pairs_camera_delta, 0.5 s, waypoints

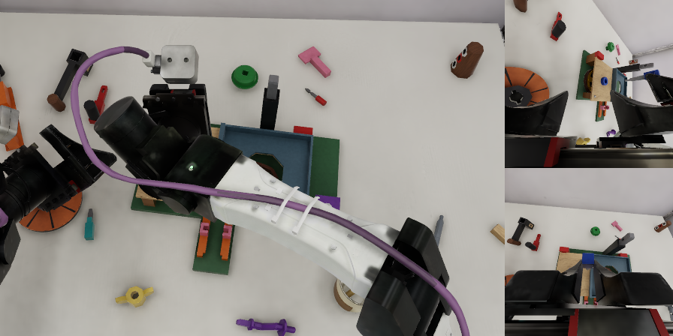R -85 -83 775, 10 -66 75, 99 2 -12, 22. L -258 0 826, 37 -52 77, 72 -36 -59, 91. Camera 863, 4 -44 -90

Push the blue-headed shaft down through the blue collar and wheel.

R: position x=-36 y=+13 z=+3 rotation rx=+7.5 ry=-5.0 rz=+5.2 grip=-22 | L: position x=+0 y=-1 z=+0 rotation rx=+0.0 ry=-0.3 rz=+0.1 grip=+1
